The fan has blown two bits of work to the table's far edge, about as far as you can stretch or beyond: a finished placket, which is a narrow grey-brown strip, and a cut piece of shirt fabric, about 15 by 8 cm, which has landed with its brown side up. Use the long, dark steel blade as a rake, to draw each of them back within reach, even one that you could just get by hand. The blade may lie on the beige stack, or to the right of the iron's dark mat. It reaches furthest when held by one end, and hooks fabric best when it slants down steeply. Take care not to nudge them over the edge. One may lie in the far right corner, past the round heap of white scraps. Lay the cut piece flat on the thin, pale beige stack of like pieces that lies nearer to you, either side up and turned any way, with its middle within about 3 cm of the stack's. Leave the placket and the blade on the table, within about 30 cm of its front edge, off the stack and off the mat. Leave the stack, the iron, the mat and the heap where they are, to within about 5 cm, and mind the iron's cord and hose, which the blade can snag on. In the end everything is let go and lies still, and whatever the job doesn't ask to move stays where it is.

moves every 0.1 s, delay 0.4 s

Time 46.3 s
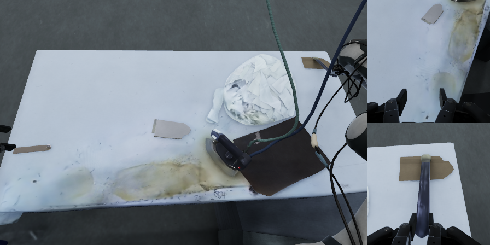C562 R687697422501589545600500498022e626606295 L399646311542588522548499412054e405558183

R492497458491499501490
R491497458491499501490
R491496458491499501490
R491496458491500501490
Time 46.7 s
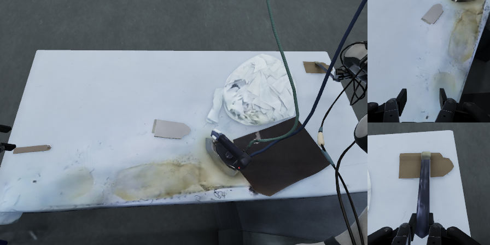C562 R687697414501592539600500498023e626600293 L399646311542588522548499412054e405558183

R491495458491500502490
R490496458491500501490
R490496459491499501490
R489496459491499501490
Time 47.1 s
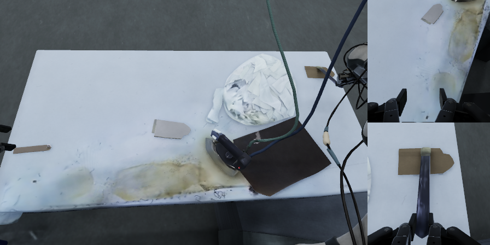C562 R688696406501595532600500498022e625594291 L399646311542588522548499412054e405558183

R489496459492499501490
R489495459492499501490
R489495459492499501490
R489495459492499501490
